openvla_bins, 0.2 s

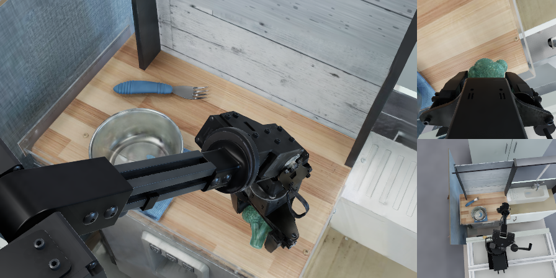R 58 93 579, -1 53 85, 59 69 -42, 47. Camera 606, 0 -53 -85

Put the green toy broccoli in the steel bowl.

128 128 128 128 128 128 14
